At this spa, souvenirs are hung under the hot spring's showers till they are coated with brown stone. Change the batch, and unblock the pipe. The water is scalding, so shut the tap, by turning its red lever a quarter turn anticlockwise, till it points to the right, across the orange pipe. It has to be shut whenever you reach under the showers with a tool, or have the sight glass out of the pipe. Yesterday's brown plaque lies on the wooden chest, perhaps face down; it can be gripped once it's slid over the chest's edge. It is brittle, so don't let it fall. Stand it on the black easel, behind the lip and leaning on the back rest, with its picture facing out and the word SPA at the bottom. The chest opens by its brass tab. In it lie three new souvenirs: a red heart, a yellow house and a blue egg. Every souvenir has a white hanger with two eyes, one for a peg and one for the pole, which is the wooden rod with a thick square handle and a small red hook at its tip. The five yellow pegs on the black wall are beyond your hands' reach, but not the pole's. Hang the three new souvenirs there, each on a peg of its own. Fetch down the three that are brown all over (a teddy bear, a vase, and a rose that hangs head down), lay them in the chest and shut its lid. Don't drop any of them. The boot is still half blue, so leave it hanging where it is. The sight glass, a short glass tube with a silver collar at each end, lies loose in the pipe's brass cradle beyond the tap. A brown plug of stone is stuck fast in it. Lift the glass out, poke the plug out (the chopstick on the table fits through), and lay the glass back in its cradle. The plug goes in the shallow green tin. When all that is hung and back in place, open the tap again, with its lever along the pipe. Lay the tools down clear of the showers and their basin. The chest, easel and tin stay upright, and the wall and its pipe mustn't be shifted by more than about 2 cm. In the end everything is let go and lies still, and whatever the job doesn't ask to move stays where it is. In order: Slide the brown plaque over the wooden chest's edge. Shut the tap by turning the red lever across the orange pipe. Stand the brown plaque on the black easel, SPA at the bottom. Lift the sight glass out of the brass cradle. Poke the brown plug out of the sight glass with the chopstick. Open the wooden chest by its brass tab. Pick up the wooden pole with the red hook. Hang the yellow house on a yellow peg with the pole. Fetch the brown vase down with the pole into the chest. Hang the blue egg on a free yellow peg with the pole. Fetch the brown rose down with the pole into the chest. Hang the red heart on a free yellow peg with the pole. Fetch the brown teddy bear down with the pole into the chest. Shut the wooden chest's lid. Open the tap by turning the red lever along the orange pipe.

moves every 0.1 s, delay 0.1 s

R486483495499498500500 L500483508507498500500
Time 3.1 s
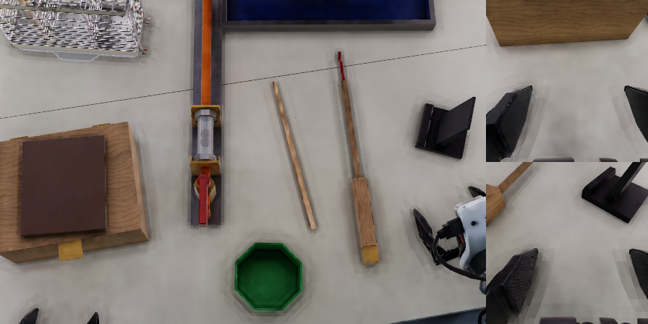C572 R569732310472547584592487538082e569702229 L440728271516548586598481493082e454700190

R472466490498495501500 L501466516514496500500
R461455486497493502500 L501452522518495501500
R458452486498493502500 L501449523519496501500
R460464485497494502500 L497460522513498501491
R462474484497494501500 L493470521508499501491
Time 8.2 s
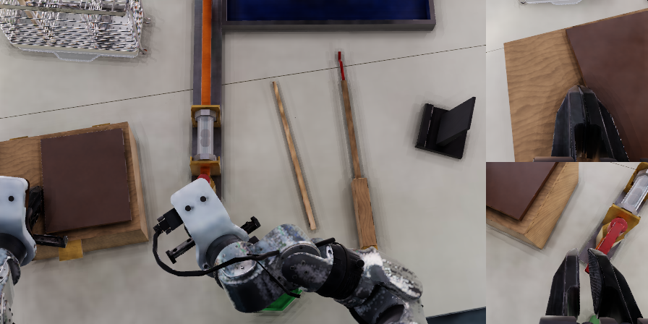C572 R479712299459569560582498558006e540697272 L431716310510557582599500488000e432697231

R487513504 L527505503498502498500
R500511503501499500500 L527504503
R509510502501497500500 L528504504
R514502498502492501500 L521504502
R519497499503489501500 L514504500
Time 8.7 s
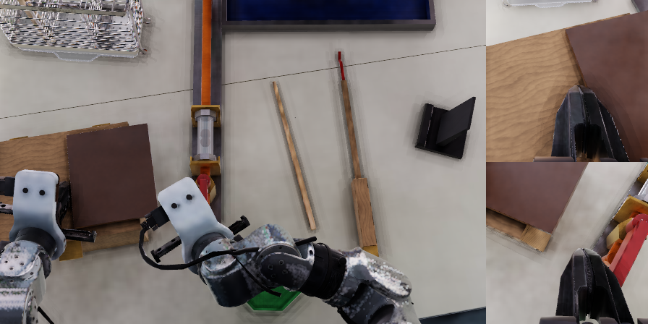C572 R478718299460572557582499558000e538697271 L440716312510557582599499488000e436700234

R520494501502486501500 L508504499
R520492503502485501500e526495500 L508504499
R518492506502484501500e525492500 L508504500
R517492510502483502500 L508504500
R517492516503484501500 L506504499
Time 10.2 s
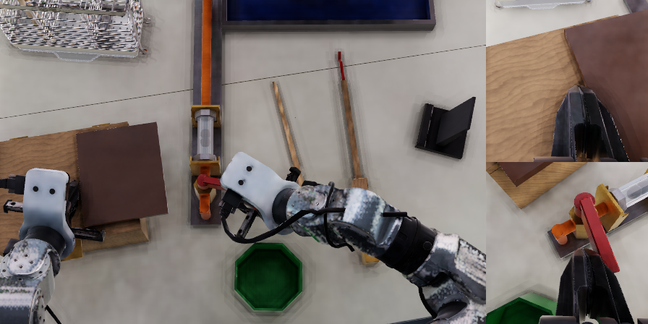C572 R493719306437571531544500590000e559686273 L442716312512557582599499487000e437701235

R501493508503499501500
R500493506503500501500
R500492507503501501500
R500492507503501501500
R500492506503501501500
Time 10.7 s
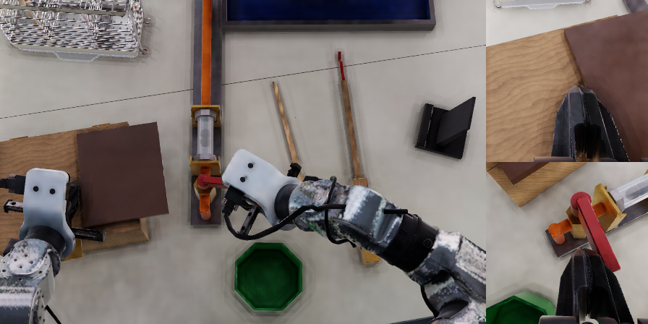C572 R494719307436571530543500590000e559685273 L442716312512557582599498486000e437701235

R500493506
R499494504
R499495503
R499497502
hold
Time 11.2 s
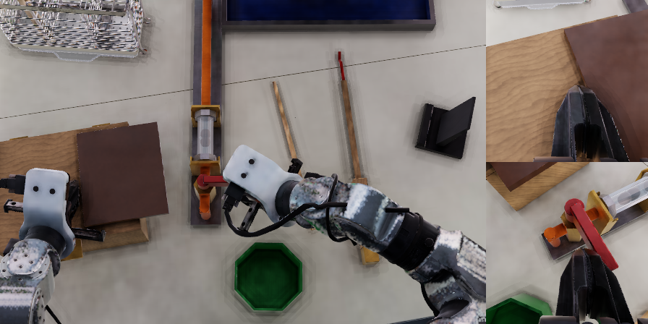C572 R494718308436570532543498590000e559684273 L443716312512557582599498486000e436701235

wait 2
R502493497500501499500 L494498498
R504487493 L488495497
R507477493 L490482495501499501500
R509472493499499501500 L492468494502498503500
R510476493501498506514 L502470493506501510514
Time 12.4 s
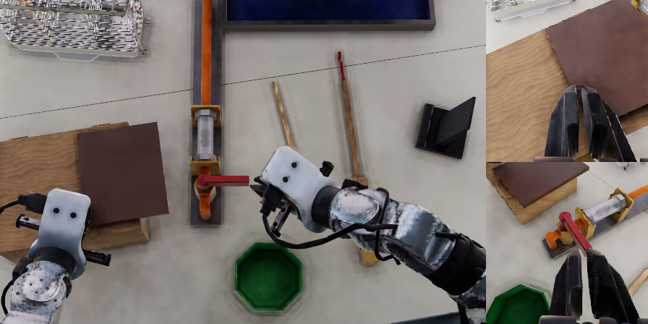C572 R502706307428554543549497587007e570684264 L448712305510556582596517477007e435700230

R507485498513501520507 L517482499517508522506
R509486497513501520505 L519482499517508521500
R509485498513501520507 L519483498517508521506
R509487497512501520505 L519483497517508521500
R511489497511502519507 L519483497517508521506
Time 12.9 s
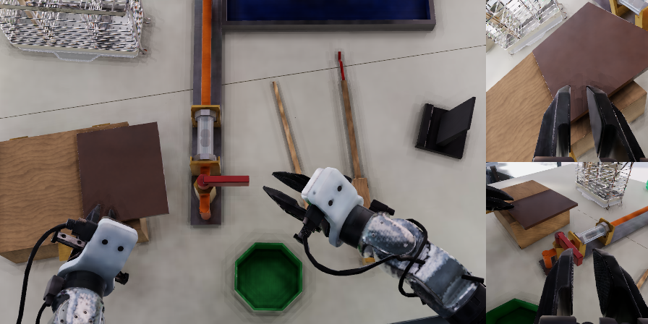C572 R507701306419523554554495584018e575690250 L455712302506544589583547471015e432698223

R512491496511502519500 L520483497517508521500
R512491496512502519506 L521485496516508521506
R512493496511502519500 L521485495516508521505
R513494495510502518507 L522485495516509520506
R513495494509502518505 L521486494516509520500
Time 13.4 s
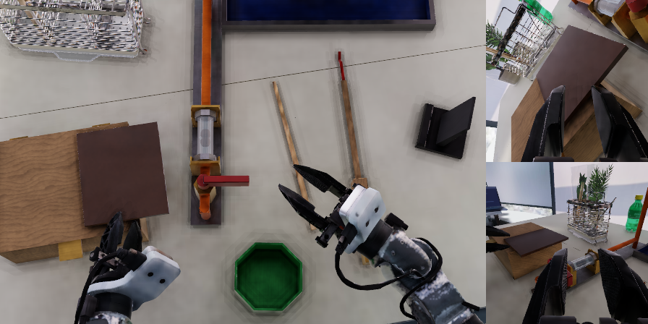C572 R512696306420488559560496580028e572698241 L463711298506531595562574472024e431696223

R508498494506501512500e487515488 L520489495516509520506
R503502495502500506500e492508492 L518490496516509520505
R500505495 L513494498515509520500
R499506495497498500500 L509499498514508520500
R498506495497498500500 L506501500514508518500
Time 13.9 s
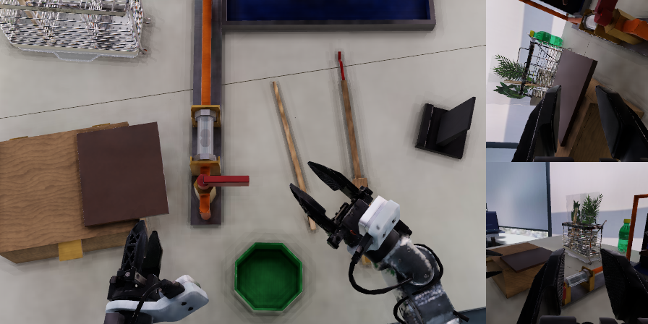C572 R515694306425472559563496578032e568703238 L469712296511518598534592479031e430695226

R497506495497498500500 L506500502514508515500
R497505496 L505499503512508513500
R498503496 L504494503510506508500
R499502498 L504493502509505506500
L504494502509505507500
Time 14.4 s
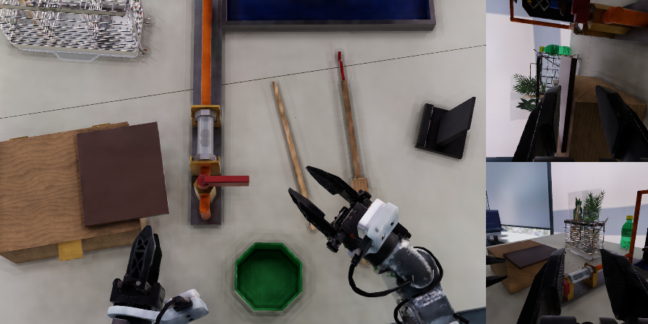C572 R515695305424473559562497579032e568703237 L470717295515511598514598487031e430694227

L504495503510506508500
L505496503510507508500
L506494503509506506500
L506492502507504503500
L507489502506503500500
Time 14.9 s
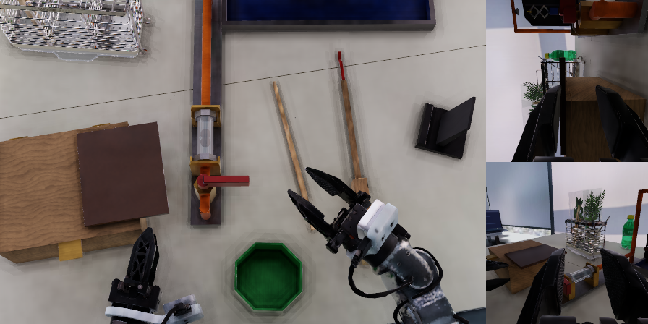C572 R515695305423473559561498579032e568703237 L469720295519507598502600493031e430694228

L506488502505503499500
L505488502505503499500
L505488502505503499500
L504490502504502499500
L502493502503501500500
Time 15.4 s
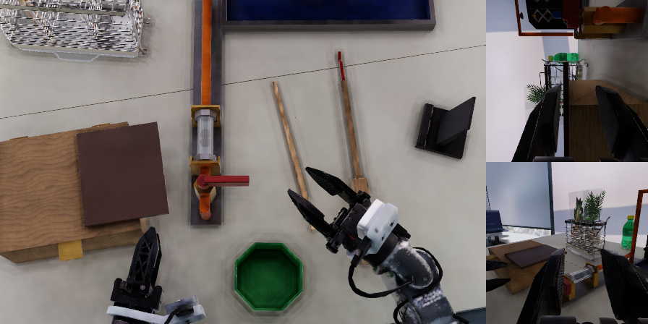C572 R515695305423473559561498579032e568703237 L470718296521504598502600495031e430694228

L501495501
L500497501
hold
hold
hold
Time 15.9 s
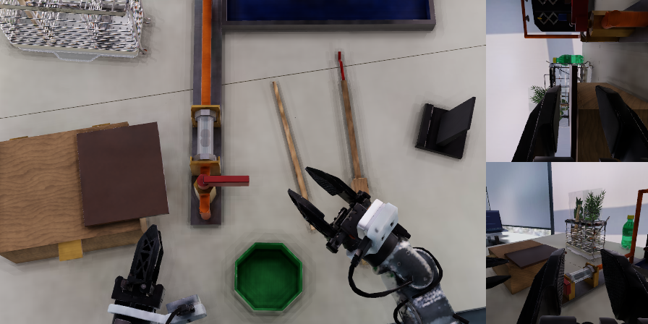C572 R515695305424473559561498579032e568703237 L471717296522502598502600498031e430695229

hold
L501500508500499500500
L502498517501497500500
L500499521500492500500
L495503519499488501500
L494504516498487501500
L495503510499491501500
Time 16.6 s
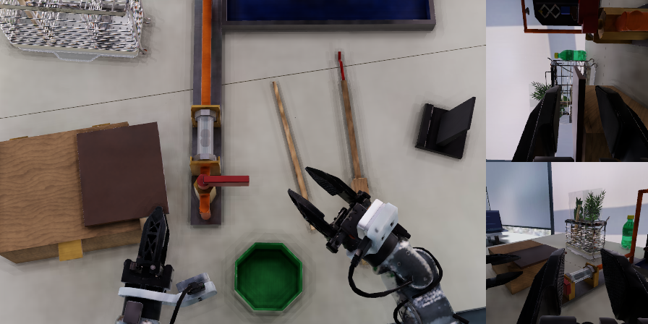C572 R515695305424473559561498579032e568703237 L472716303514501599503600499031e434698233

L496501508500492501500
L496501508500493501500
L498500510500493500500
L497500509500493500500
L497500509500492500500
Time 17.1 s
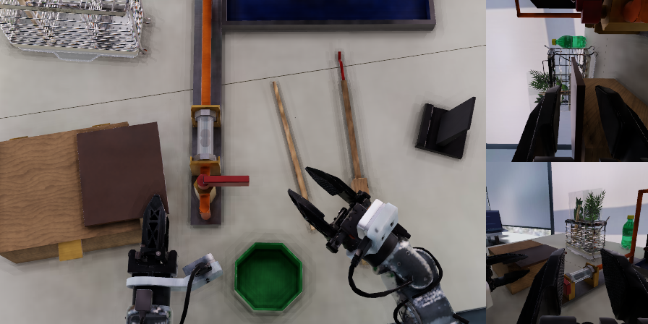C572 R515695305424473559561498579032e568703237 L471716306503502600503600498031e438702236

L498500508500493501500
L497501505500495501500
L499501502
L500500501
hold
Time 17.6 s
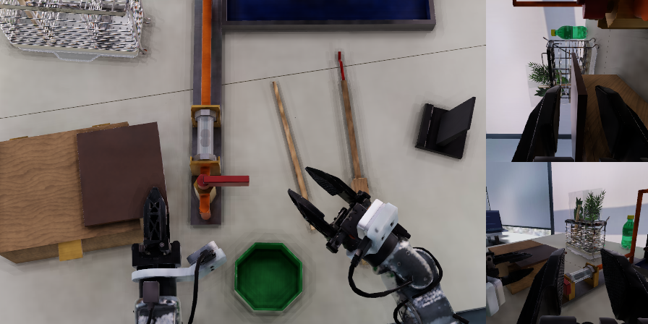C572 R515695305424473559561498579032e568703237 L470716309495502600502600498031e441704239

hold
hold
L501500501500500500468
L501500501500500500468
L500499501500501500482
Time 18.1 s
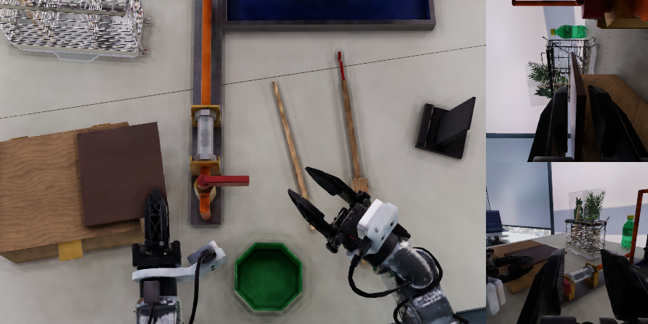C572 R515695305424473559561498579032e568703237 L470716309495501600502600499012e442704239

L500502500499501500495
L500502500499500500495
L501502500499500499495
L501502499
hold
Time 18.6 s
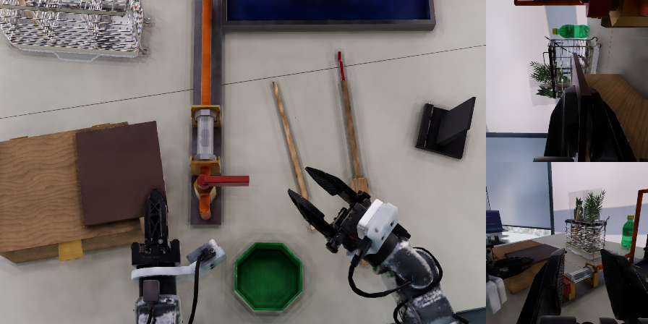C572 R515695305424473559561498579032e568703237 L470716309495501600502600499006e442703239

hold
L501490499
L501478499
L501472500501500495495
L501468502504500490495
L499470505505499484495
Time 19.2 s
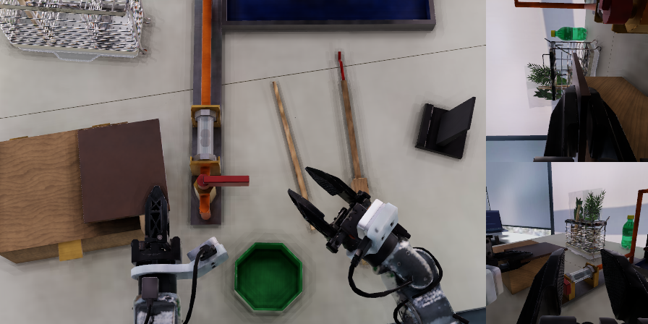C572 R515695305424473559561498579032e568703237 L471711309496505600507600495006e441702241

L498469507505499481495
L499470507505499478495
L500471507505500477495
L500472507505500477495
L499472507505499478495e511509498
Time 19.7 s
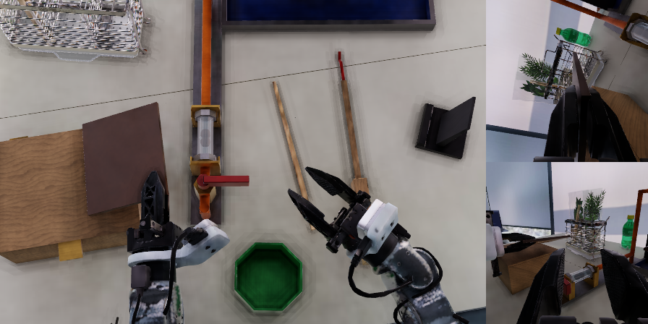C572 R515695305424473559561498579032e568703237 L472702312496505600536593497006e442703241

L499472507506499478495e514510500
L497471507506498479495
L496469507506498479495
L498473506504500478495
L497480504504499486495
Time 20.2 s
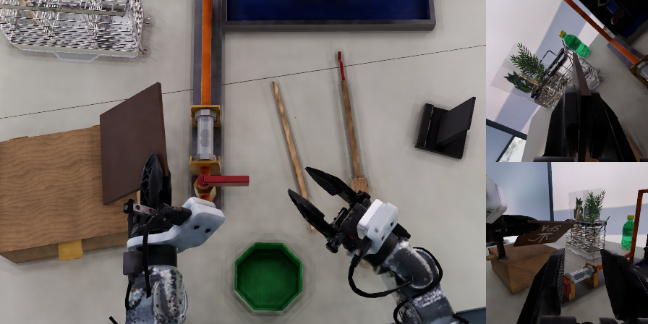C572 R515695305424473559561498579032e568703237 L473692315497504600566575498006e447706241

L496487502503499494495
L498492501503499499495
L499493500
L499494500
L499494500
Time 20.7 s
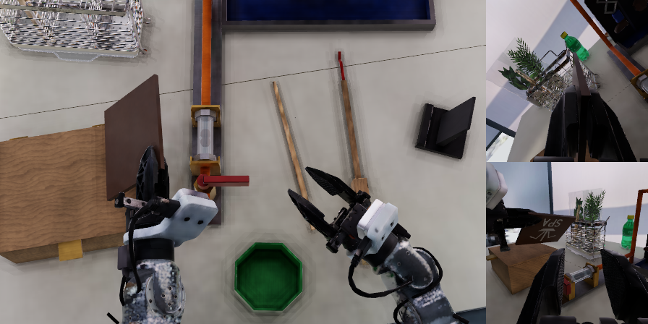C572 R515695305424473559561498579032e568703237 L472690315497504600572569499006e449707242

L499495500
L499496500
L500497500
L500498500
hold
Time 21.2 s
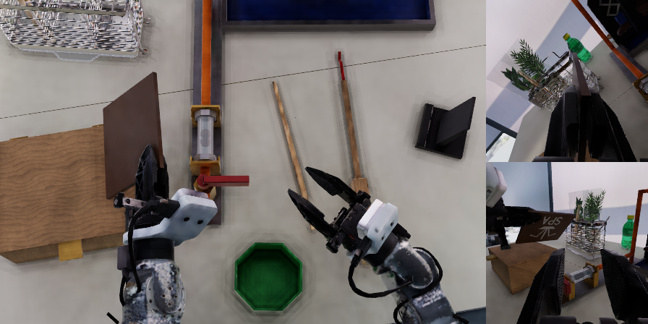C572 R515695305424473559561498579032e568703238 L472689315497502600572569501006e449707242

hold
hold
R497497502499498504500 L501495502502504494495
R495493505498496508500 L501491504504508487495
R493491507496495511500 L501490506504512482495
R493493507495495511500 L501490507504513481495
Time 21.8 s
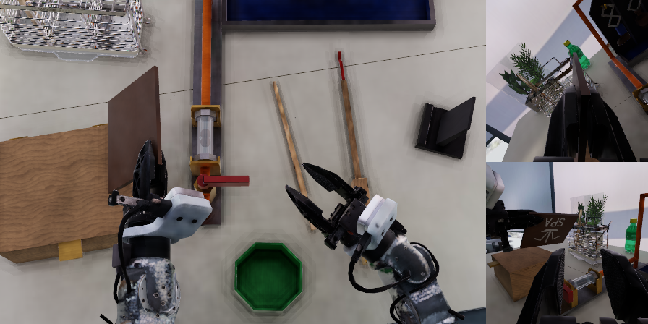C572 R514693306424469557559501581032e567704239 L472686316502498600578562500006e450708241

R493493507495495511500 L501489508505513481495
R493493507496495511500 L501489507505513480495
R493493507496494511500 L501489507505513480495
R493493507496494511500 L501490506505513480495
R493493507496494511500 L501490507505513480495
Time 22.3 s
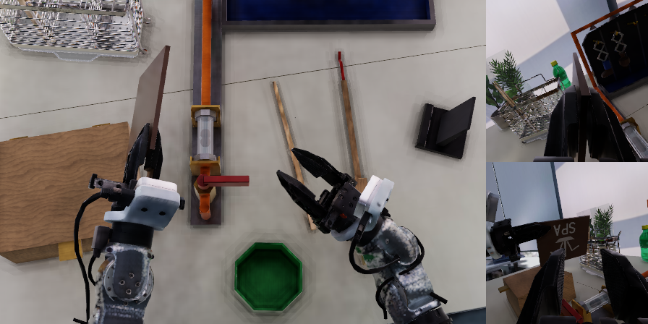C572 R511689309426458552551515585032e562706244 L473679319517487598592538489006e451710238

R493492507496494511500 L502491506504514481495
R493492507496494511500 L502490507504514480495
R492492507496494511500 L502488506505514480495
R492492507496495511500 L502487506506514480495
R492492507496494511500 L502488506506514480495
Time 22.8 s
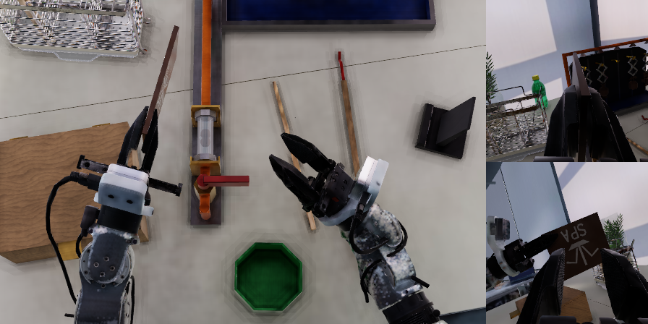C572 R508686313430448549541527587032e557707249 L473674322528474592596513474006e455710240

R492492507496494511500 L503487506506514480495
R492492507496494510500 L502487506505514480495
R492491507497494511500 L502487506505514480495
R492491506497494511500 L502487506506514480495
R492491507497494511500 L503487505506515479495
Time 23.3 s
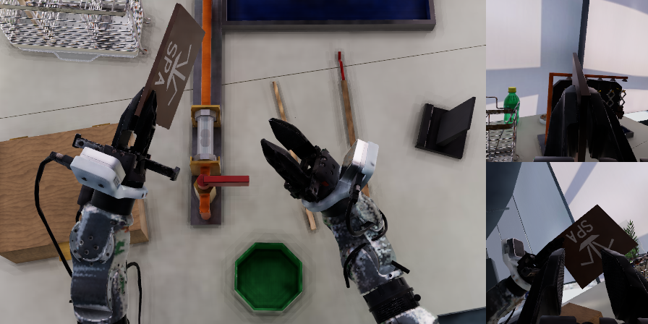C572 R505682316436439546528537589032e552708253 L472668325533458585590488459006e459710244

R492491507497494511500 L503487505506515479495
R492490507497494511500 L503487505506515480495
R492490507496494511500 L502487505506514480495
R491490507497494511500 L503487505506514480495
R491490507497494511500 L503486505507515479495
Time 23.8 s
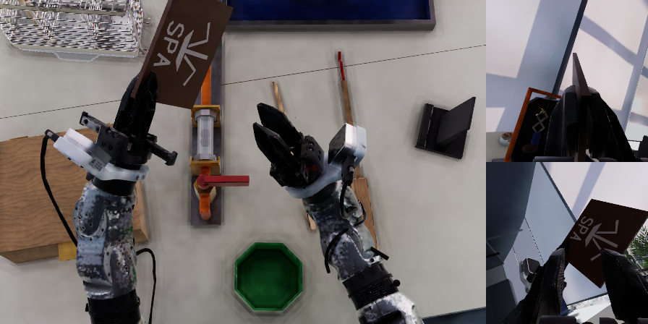C572 R502679319443431545516544588032e546707257 L472663328533444576577469444006e463708249

R491490507497494511500 L503486505507515480495
R491490506497493511500 L502486506507515480495
R490489506497493511500 L503486505507515480495
R491490506497493511500 L503487505506515479495
R490489506498493511500 L503486505507515480495
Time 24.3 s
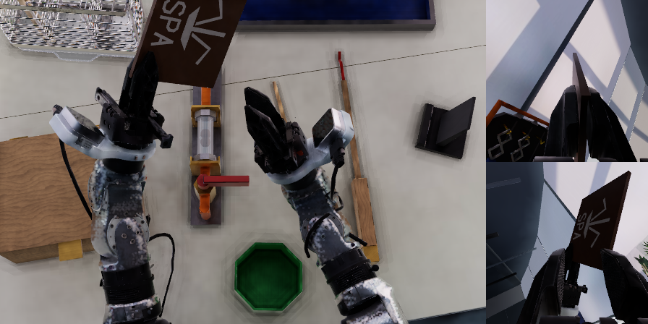C572 R499675323453423544499550587032e539705262 L472657331526428564551454427006e468703256

R490489506498493511500 L503486505507515480495
R489489506497493511500 L503486505507515480495
R490490506497494511500 L503487505507514480495
R493492503499496507500 L503490503505510487495
R494495500500497503500 L504495500503506494495
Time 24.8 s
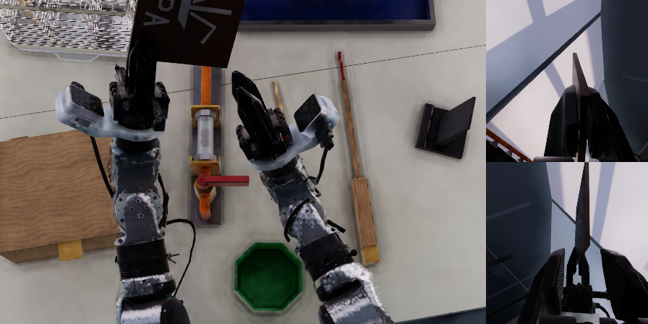C572 R496671327463418544484552584032e533702266 L471651333513417555524449418006e471698261

R496496498 L504497498502504498495
R495495497 L506496498502503499495
R495495497 L506496498502503499495
R495495497 L506496498502503500495
R495496498 L506496498502503500495
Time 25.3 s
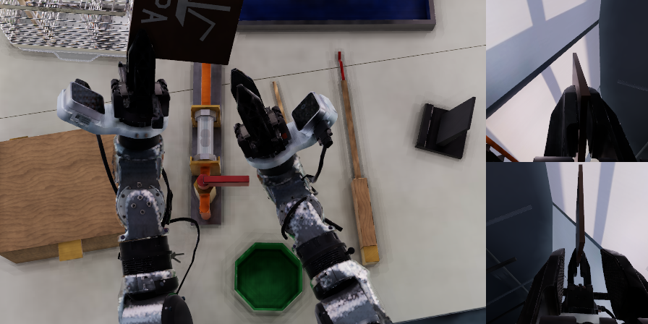C572 R496671327464418544483553583032e532702266 L470651334510417554521448417006e472697262

R496497498 L505497499
R498499499 L502497499
hold
hold
hold
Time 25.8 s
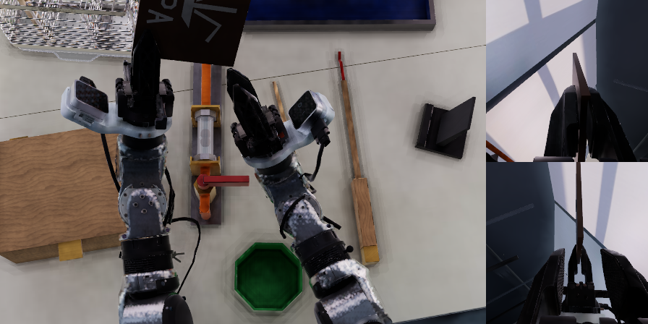C572 R495670327464417543482552584032e532701267 L472651333511416553518449416006e472696262

hold
R498491504500501500500
R496482508500502500500
R495477511
R496476511
R495479512
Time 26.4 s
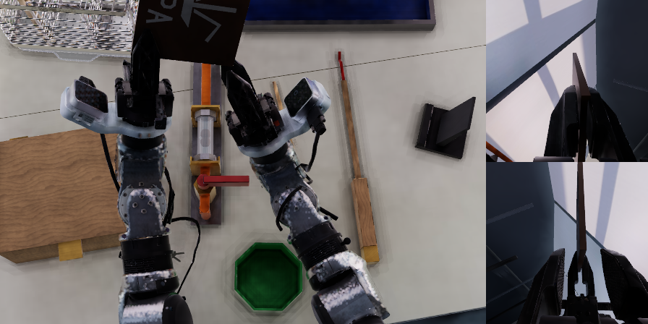C572 R493664329463417543482551584032e531699269 L472650333511416553519450416006e472696262

R494481513
R497489509
R500497505
R501500502
R501500502
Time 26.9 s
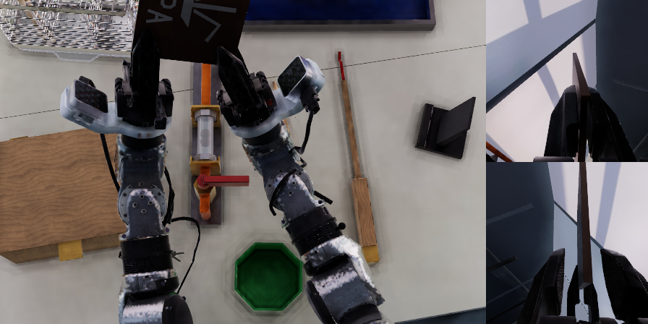C572 R491658332463417543483551584032e529695272 L472650333511416553519450416006e472696262

R501500502
R502500502
R501498500
hold
hold
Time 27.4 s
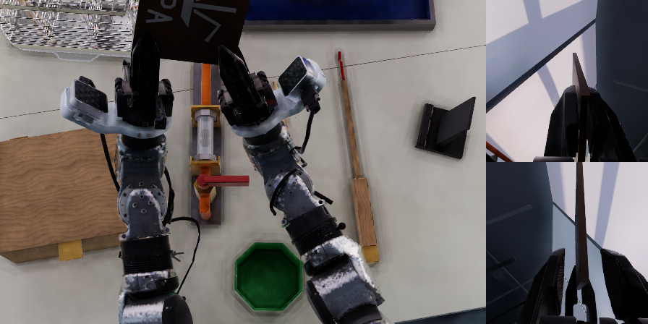C572 R491659332464418544483552584032e529695272 L472650333511416553519450416006e472696262

hold
hold
R500500500500501500468
R500500500500501500468
R500501500500501500482
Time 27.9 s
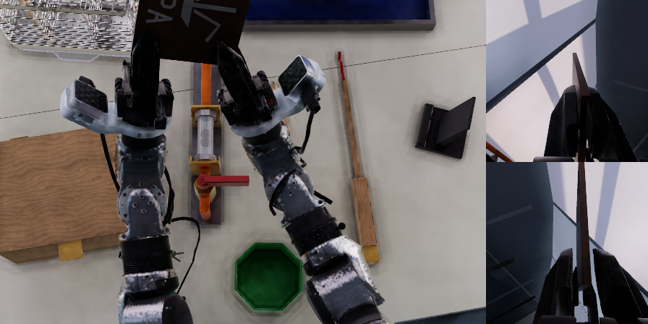C572 R492658332464418544483552584012e529695272 L472650333511416553518450416006e472696262

R500501500500500500495
R500500500500500500495
R500501500500500500495
L500501500500499501519
L499501500500500500519
L499511494499500500513
L499522488
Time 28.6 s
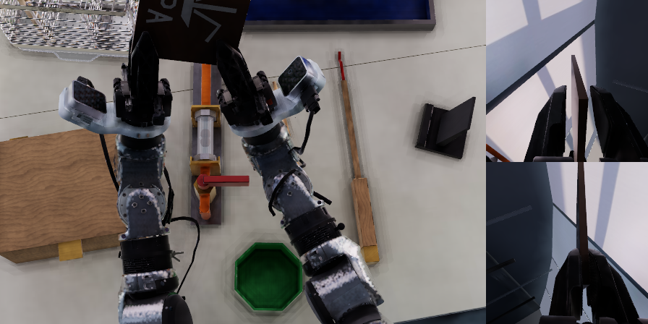C572 R492658332465418544484552584006e528695272 L471650333511415552519450415022e472697262

L498527484498500502500
L500524485497501504500
L500518488493499509505
L498514492489498513505
R512508500497504494495 L498511494486497515506
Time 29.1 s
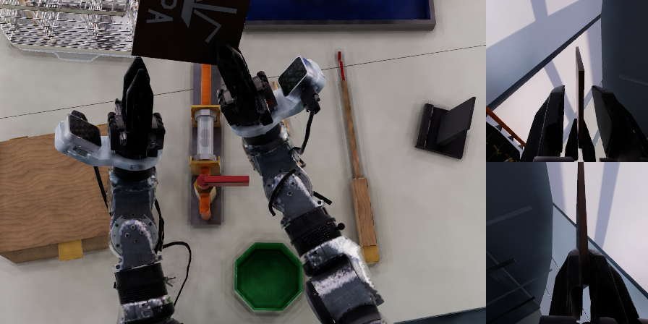C572 R492658332465418544484552584006e529696271 L469660327515420558524446419025e470704255

R524517501494509489495 L498511495485497516500
R520512498496507490495 L500509497489498510500
R519507497497507490495 L498510498489498510500
R523512498495509488495 L497513498487497511500
R522512499495509490495 L497512497489498510500
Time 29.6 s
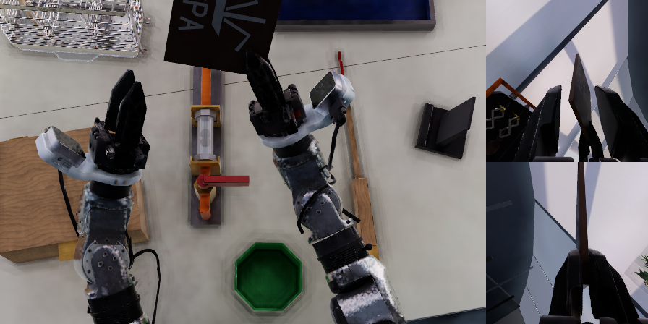C572 R501666333460427556500561579006e537702266 L467663326527434571539440430030e465708249

R520509498496508490495 L497511496489498510507
R525513499494509488495 L496514497487497511507
R523512500495508490495 L495513497489497509500
R524511499495509490495 L496513497489497509500
R528514500495511488495 L495515497487497510500
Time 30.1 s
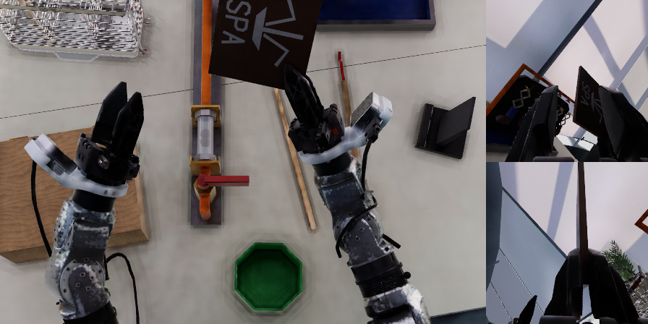C572 R511673332457440568520567571006e548706259 L467667324534451580553439441036e459709246

R525512501496509490495 L496513497490498509500
R526512501495510490495 L497515497489498509507
R530515501494511488495 L497518497487497510507
R527513501495510490495 L497515497489497509500
R527512501495509490495 L500517498489498509500
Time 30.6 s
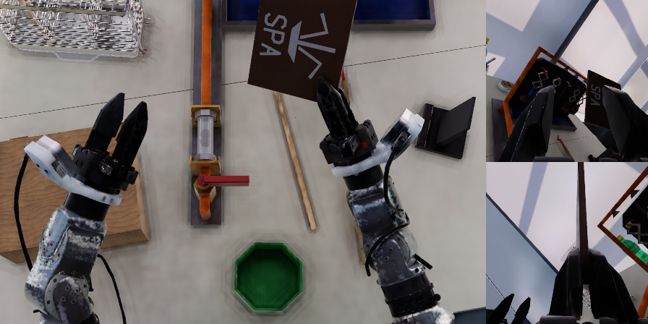C572 R522680332459455579541569560006e556706253 L467672323539470587565442451042e454708244

R531515501494511488495 L500520499487497511500
R527514501495510489495 L500517499489498509500
R528512501495510489495 L501518499488498509500
R533514501493511488495 L503520500487498511500
R540517501490513485495e518494484 L506525500485498515500
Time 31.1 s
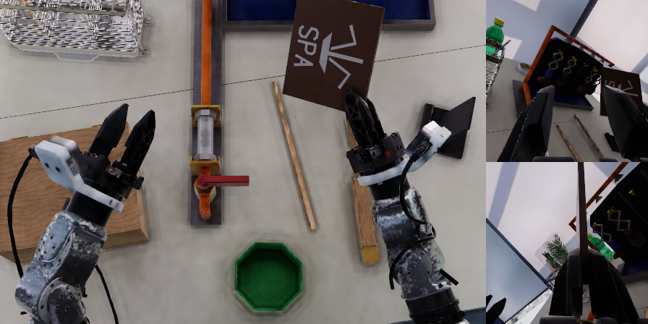C572 R532687332463469588558567547006e562705248 L468678323540490591576447461042e451707245

R538515500489513485495e516493486 L508528500484498516500
R536511500488512485495 L510530501484499516500
R536510500487512485495 L510530502484499516500
R534508499485511487495 L511532502483499516500
R534506498484510488495 L511533502483498516500
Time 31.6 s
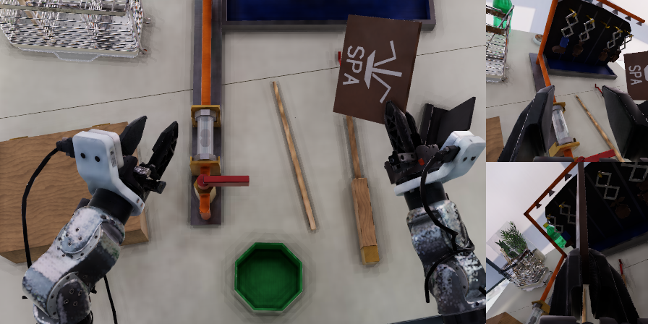C572 R546695331474496597578559523006e569701243 L474688324538518591588462470042e450704248

R532505498483510488495 L511534503482498515500
R531504498483510489495 L512535502482498515500
R532504497482510489495 L511535502482498516500
R533504497482510489495 L511534501483498516500
R534504497482510488495 L510535502482498517500e509490514
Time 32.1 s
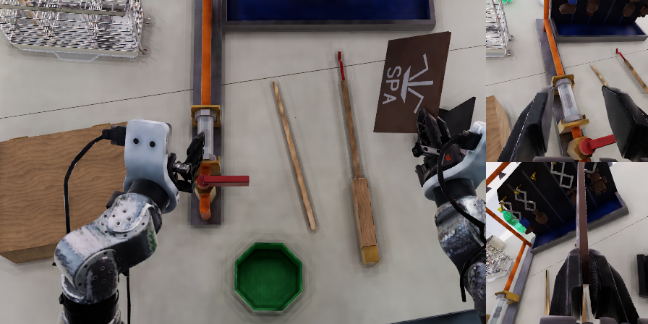C572 R557699330488526596588547499006e576692243 L482699325530545584595481476042e455701255

R534504497482510488495 L509535502482497516500e509489514
R526501499489508492495e502492506 L505526500487498510500
R525500499490508494495e500497506 L503522501488496506500
R526500498491508493495 L501519503488495504500
R528500498490508492495 L500518504487494504500
